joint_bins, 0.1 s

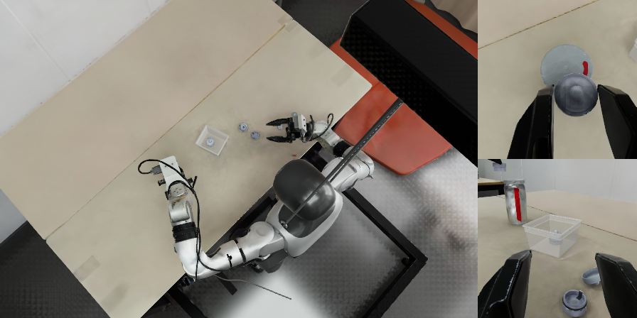R joints 4 -39 8 7 45 -28 53, 260 -144 86, 63 77 9, 77 -63 -1, 44. L joints -80 89 -60 -8 -106 51 11, 351 188 155, 66 -24 -71, -36 -93 -2, 29. Camera -24 255 1392, 21 -19 -96, -67 -74 0

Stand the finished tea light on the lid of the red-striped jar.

128 128 128 128 128 128 128 132 127 126 128 131 129 129 127 0
